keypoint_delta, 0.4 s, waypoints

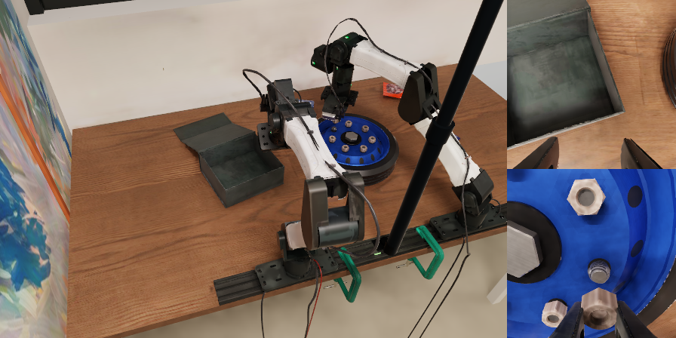R 263 785 1028, 2 100 -1, -92 3 38, 20. L 53 696 809, -13 78 61, 98 0 20, 38. Camera 912, 0 70 71, 100 0 0

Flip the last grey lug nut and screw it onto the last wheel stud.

R500500500491500501504499496 L500500500505500501496500499
